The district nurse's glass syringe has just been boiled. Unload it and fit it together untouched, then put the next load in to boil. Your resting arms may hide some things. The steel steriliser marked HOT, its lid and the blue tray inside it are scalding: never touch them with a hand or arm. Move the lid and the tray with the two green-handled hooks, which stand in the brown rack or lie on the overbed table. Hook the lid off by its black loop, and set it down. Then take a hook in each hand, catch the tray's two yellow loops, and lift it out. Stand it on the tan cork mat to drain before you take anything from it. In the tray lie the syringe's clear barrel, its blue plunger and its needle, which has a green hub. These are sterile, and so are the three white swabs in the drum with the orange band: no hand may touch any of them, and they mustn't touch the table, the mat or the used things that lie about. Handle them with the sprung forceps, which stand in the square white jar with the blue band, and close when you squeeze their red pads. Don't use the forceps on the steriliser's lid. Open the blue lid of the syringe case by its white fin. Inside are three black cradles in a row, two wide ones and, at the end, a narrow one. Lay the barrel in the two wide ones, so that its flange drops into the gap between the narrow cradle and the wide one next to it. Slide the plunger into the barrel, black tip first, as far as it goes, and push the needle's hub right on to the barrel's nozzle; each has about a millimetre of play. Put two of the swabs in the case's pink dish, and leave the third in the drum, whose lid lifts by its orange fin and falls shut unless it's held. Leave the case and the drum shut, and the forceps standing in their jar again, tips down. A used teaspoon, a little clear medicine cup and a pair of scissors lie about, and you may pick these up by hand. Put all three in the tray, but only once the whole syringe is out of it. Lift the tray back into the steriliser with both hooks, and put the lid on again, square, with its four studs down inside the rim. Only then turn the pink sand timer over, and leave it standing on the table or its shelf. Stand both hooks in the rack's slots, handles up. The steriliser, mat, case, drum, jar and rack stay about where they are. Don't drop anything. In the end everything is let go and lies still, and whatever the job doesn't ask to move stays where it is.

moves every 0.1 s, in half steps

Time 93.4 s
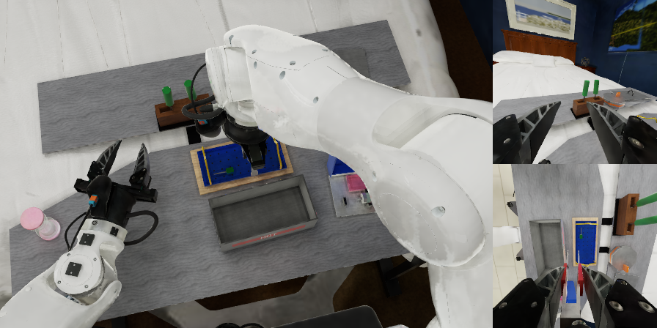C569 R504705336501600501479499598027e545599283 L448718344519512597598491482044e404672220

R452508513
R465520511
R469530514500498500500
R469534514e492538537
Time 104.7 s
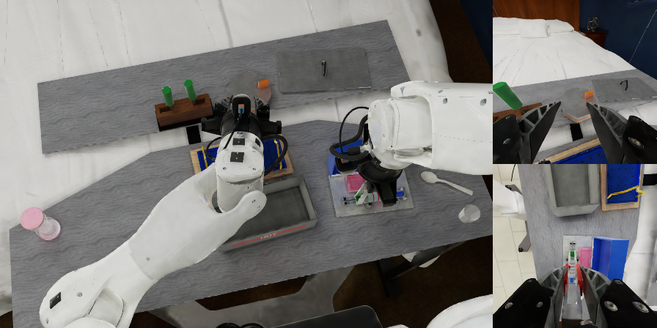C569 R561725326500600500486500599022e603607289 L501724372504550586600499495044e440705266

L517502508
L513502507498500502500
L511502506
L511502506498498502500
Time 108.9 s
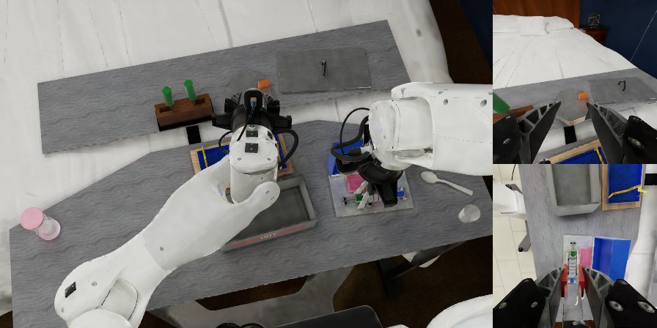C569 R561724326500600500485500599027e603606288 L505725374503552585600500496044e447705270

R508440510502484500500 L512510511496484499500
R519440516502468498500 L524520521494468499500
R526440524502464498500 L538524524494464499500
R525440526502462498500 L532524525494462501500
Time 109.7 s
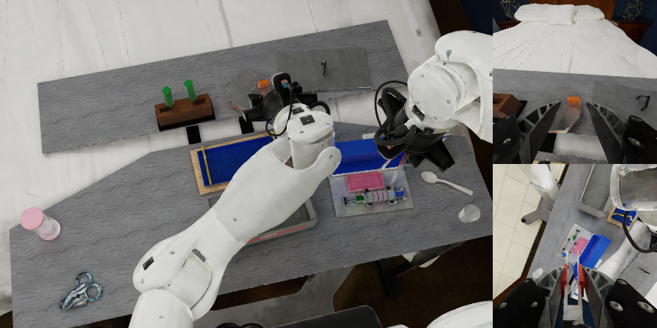C569 R570701332501600499438501579027e609601275 L512734384475558578595500530044e474704279

R510462519504480503500 L486524528
R502484511 L490514527
L493508515502500500468
L497502505502500500468
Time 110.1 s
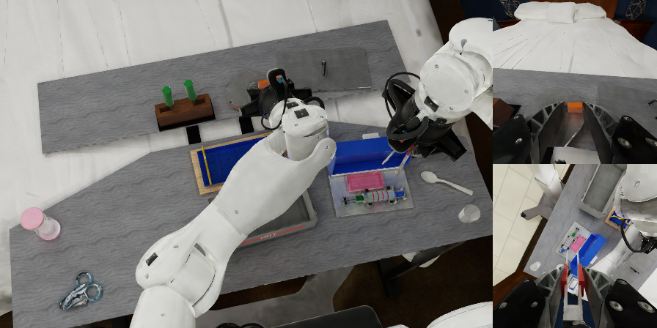C569 R571698334500600500434499575027e610601274 L511737388475558578595500530027e475703280

L500500502500500500481
L498500500500500500491
L498500500500500500491
L498500500500500500491
R492500529504484501500 L496490499505500485490
R484500558510470502500 L494480499510500471490
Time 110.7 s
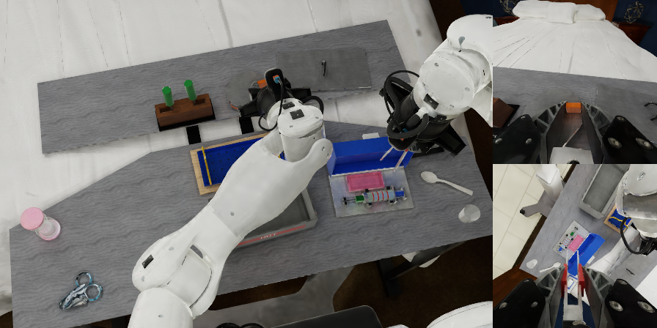C569 R570698337499600503428497570027e610602275 L511735388479557579595493530022e473704279

R481500572514466503500 L492476498511500466490
R481502570514466503500 L490476498512500464490
R476502567512466502500 L488476498512500464490e474530466
R473502562511466504500 L489478496512500464490e481532463
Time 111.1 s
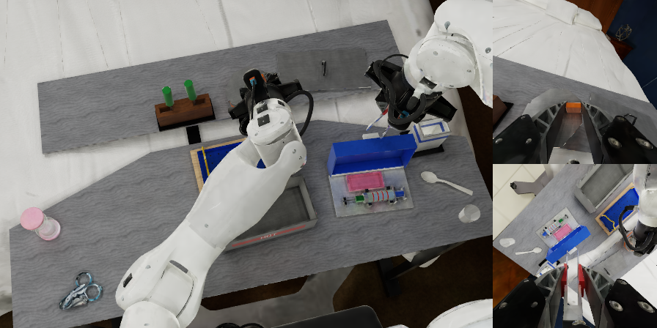C569 R566698351495599511413490548027e608604282 L509730388494554584590466528022e467709273

R466502556513466505500e497522532 L487478495512498464490
R463504552512468502500e497524532 L485480495510498463490
R452506543511466504500 L483482492509500465490
R447506540511466504500 L483482492511500466490
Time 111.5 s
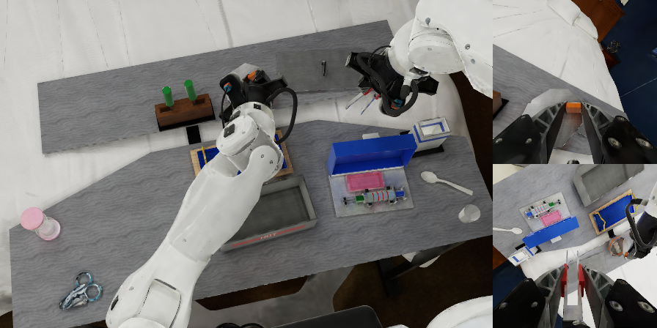C569 R558698361488598519404484524027e607608288 L506726387507547588578442525022e462714266

R441506531511466504500 L481484492512500464490
R435506527514466503500 L479486492512500464490
R432506523512464502500 L479488492509500465490
R430506520511464504500 L477490491509500465490e501522457
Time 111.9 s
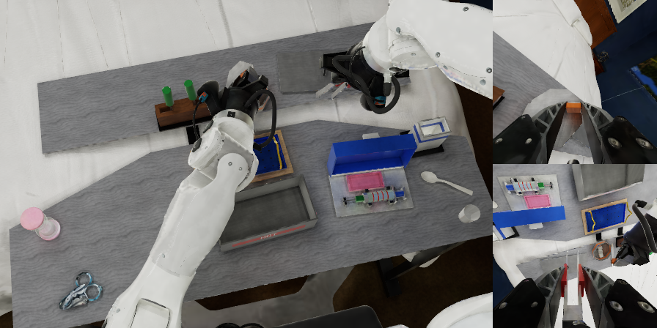C569 R545699367480595524402480497027e603611293 L503722386518536591561423518022e459718259

R430506522511466504500 L475492491510498463490e505522456
R430508520512466502500 L475492491510498463490
R430510520512464502500e485530534 L475496491511500466490
R431516516511464504500e485534534 L475496491511500466490
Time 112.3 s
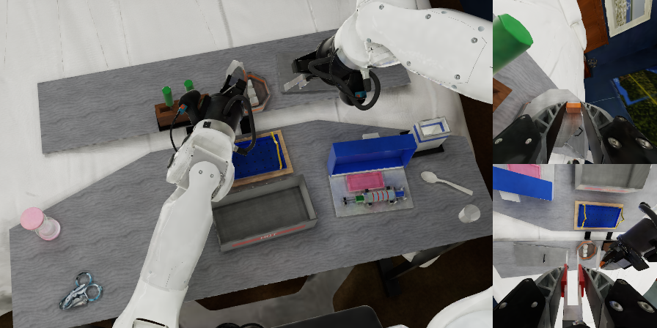C569 R531700371472592526407480470027e600615299 L498720385526522594538408511022e459721251

R439526516505480505500 L483500492504498478490
R454530513502492500500 L493504496499498494490
R459526510 L498504500
R468522508 L500504500
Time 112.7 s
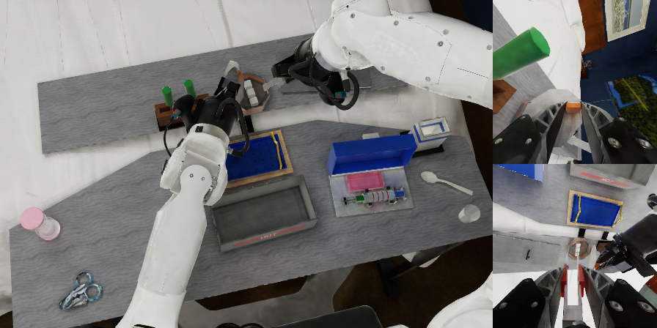C569 R522705374469591526409480464027e595618304 L497719384527519594533406510022e459722249

R474520505 L500504500
R481518504 L500504500
R483514503 L500504500
R485510505 L500504500
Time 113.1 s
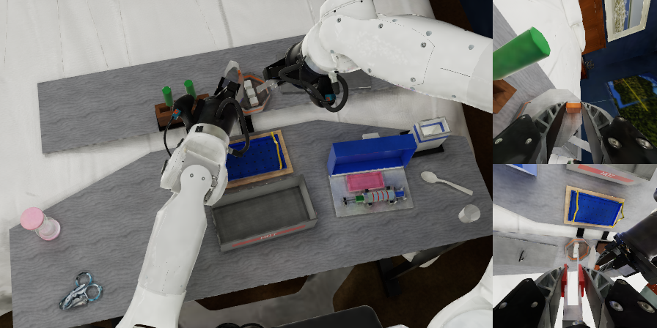C569 R519708375469591526409480464027e592620306 L497719384527520594533406510022e459722249

R485508505 L500504500
R487508503 L500504500
R487510503 L500504500
R487508503 L500504500
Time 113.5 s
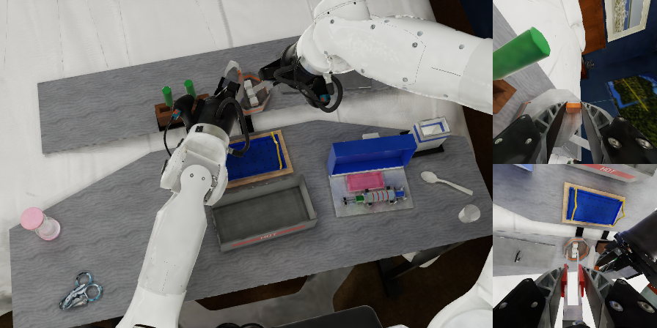C569 R518710376469591526409480464027e590621307 L497719384526520594533406510022e459722249

R492504500 L500504500
R494500501 L500504500
R496500501 L500504500
R496500499
R496498501
R496498501
hold
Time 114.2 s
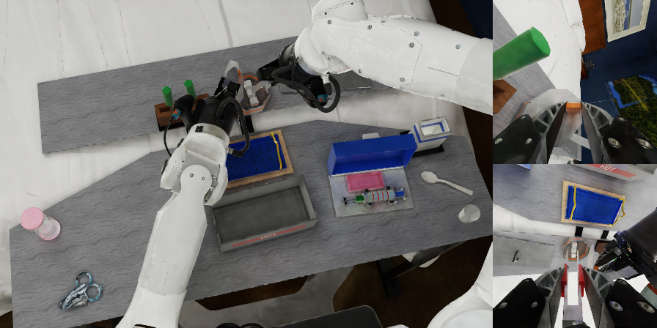C569 R517710376469591526409480464027e589621307 L497719384526520594533406510022e459722249

hold
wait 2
R491512502500502500500
R485522503500504500500
R487528503 L500504500
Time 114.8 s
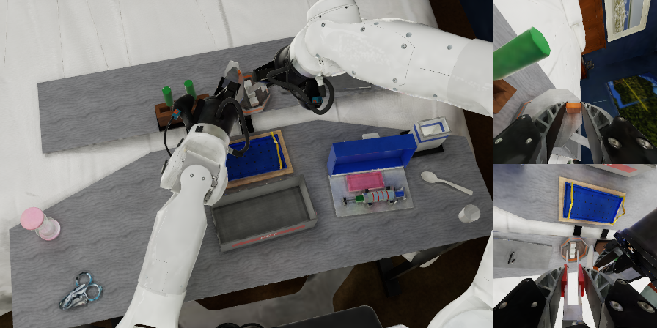C569 R515712376469591527409479465027e588622308 L497719384526520594533406510022e459722249

R491526506
R493520507
R495516505
R495514503
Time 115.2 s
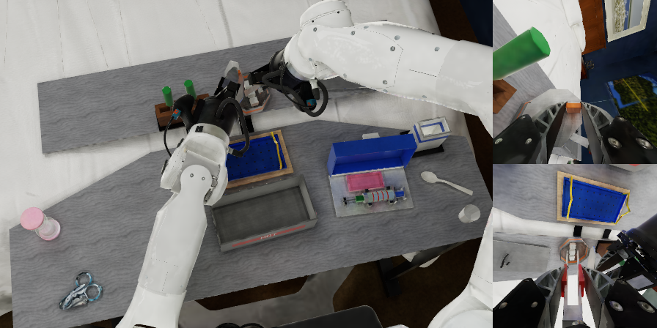C569 R513717377469591527409479465027e585624310 L497719384526520594533406510022e459722249

R497512504
R497512504 L500504500
R497512505
R497510504500500500487
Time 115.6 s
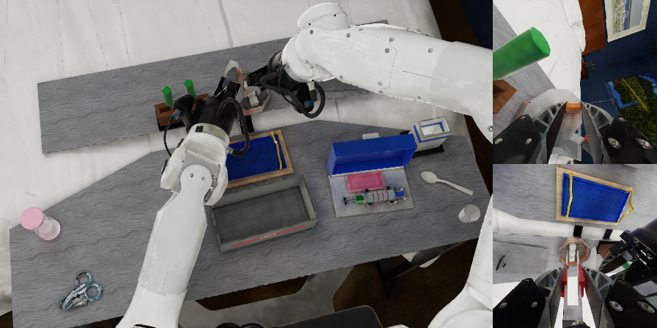C569 R513719378469591526409479465025e584625311 L497719384526520594533406510022e459722249

R500506502500500500487
R502504500500500500492 L500504500
R502502500500500500492
R502502500500500500492
hold
hold
hold
L500504500
L500504500
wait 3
R506478499 L500504500
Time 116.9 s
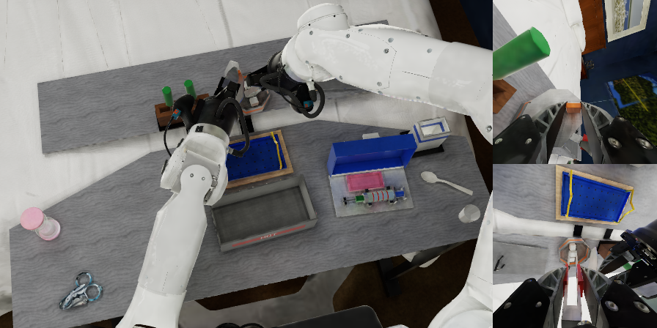C569 R513719378469591526409479465023e585625310 L497719384526520594533406510022e459722249

R512454500 L500504500
R520428494
R524420483 L500504500
R537436469498504498490
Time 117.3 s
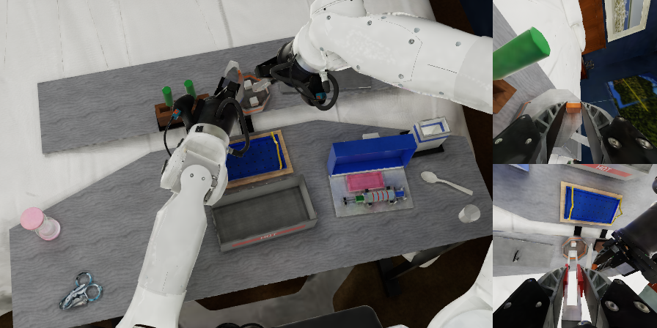C569 R517707375470592526408479466023e590620306 L497719384526520594533406510022e459722249

R547458461495506493490
R549472459492506490490e538482473
R549478459491506492490e538486475
R548482455491506494490
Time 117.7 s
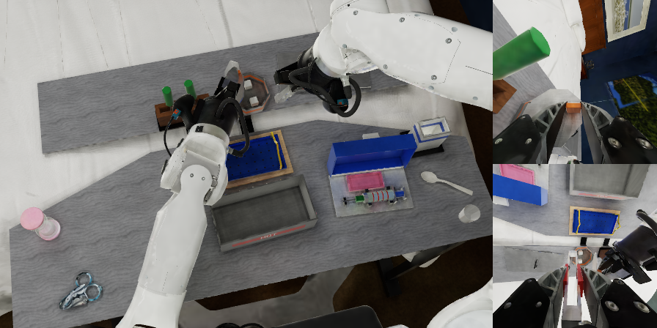C569 R528703366477595521406483471023e597615301 L497719384526520594533406510022e459722249

R553484452490506490490
R535488468495504493490 L500504500
R535488468495502495490
R550490457491504492490
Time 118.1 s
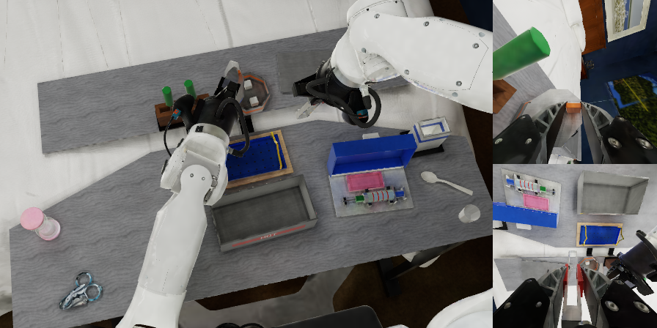C569 R537701358483597516404487475023e601612296 L497719384526520594533406510022e459722249

R556486455490506490490
R535488468493504493490
R535488470495504495490e525496479
R547488459491506492490e532498472
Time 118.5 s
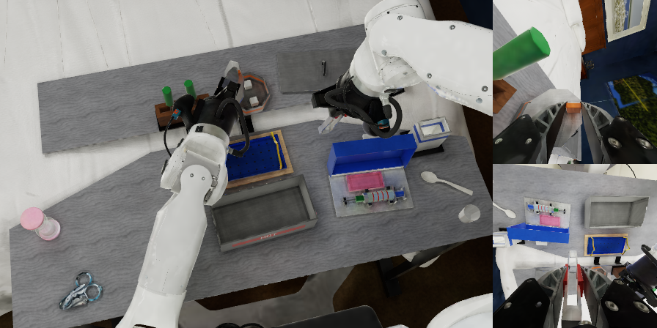C569 R546700350490599510403492479023e606610291 L497719384526520594533406510022e459722249

R555486452489508492490
R535488468495504495490
R535492468495504493490
R548496457490506490490
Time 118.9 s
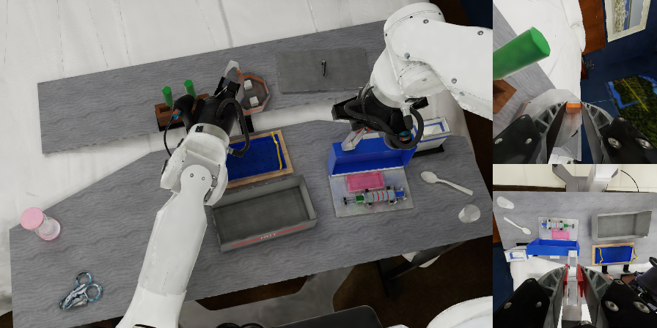C569 R555699342496600505401496483023e610609286 L497719384526520594533406510022e459722249

R552494454488506489490
R537518469493504493490 L500504498
R522542480e530532504 L500504498
R509558486e529542518
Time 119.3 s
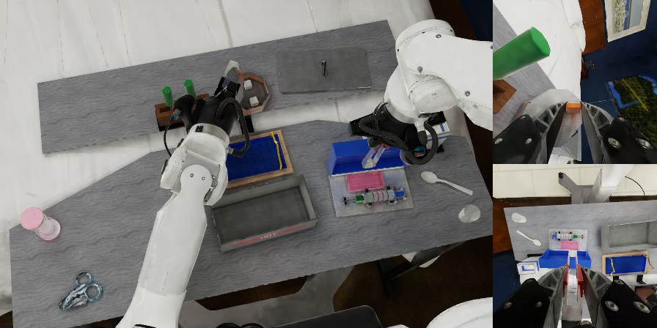C569 R562704337501600501401501486023e614611284 L497719384526520594533406510022e459722249

R499556494
R496548497
R496528497
R496522497
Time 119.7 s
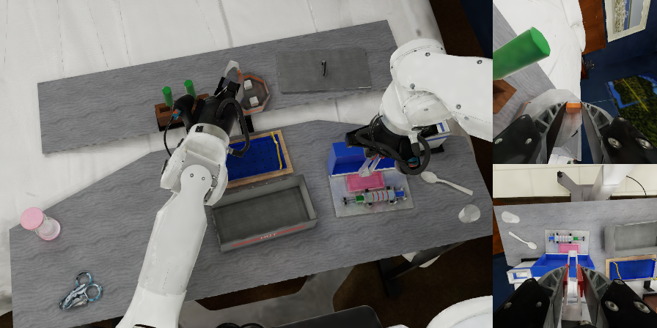C569 R562712336500600501401501486023e616616287 L497719384526520594533406510022e459722249

R496522499
R496524497
R496518499
R496514499
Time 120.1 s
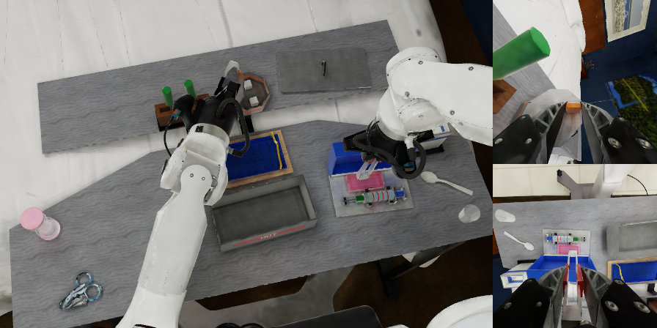C569 R562717336501600500401501486023e615618289 L497719384526520594532406510022e459722249

R496512499
R498512500
R498510500
R496510499
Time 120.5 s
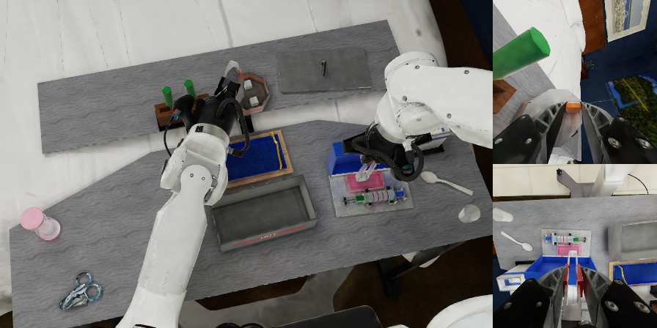C569 R562719336500600500401501486023e615619290 L497719384526520594532406510022e459722249

R496506499
hold
R496498501
R496498501
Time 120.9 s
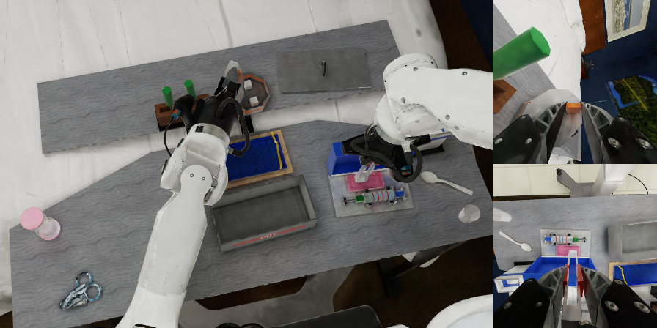C569 R562720336500600500401500486023e615619290 L497719384526520594532406510022e459722249

hold
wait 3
R502512498
R503526495500502500490
R504530493
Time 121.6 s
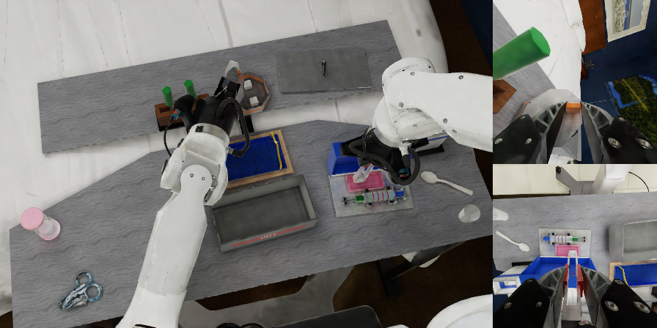C569 R561722336500600501401500486023e615620291 L497719384526520594532406510022e459722249

R506528493
R505524497
R503522496
R503514496498502500508
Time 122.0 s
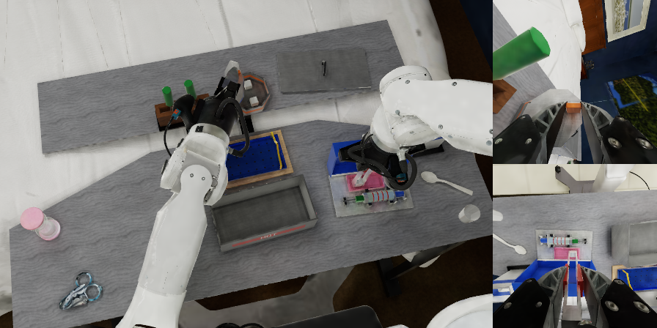C569 R562726335500600501401500486023e615622292 L497719384526520594532406510022e459722249

R502506498
hold
hold
R504502501
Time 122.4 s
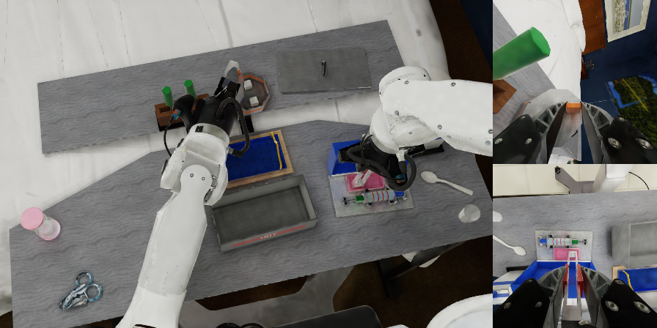C569 R562727335500600500401500487023e615622293 L497719384526520594532406510022e459722249

R504502501500500500514
hold
R502500498500500500496
R502500500500500500490
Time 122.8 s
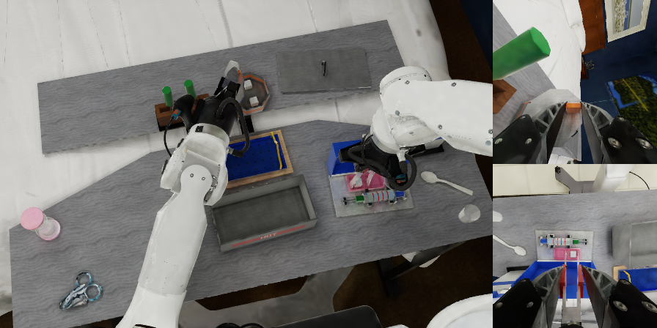C569 R562727335500600500401500487029e615622292 L497719384526520594532406510022e459722249

R500500500500500500494
hold
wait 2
R500466500
R500430500
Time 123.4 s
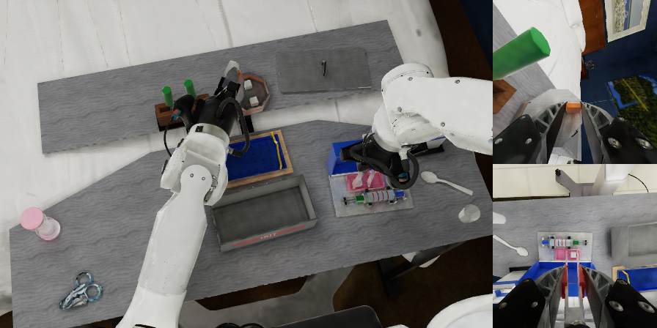C569 R562723334500600499401500487027e616620291 L497719384526520594532406510022e459722249

R499410506
R499410506
R498414508e508478471
R496414509e503480476
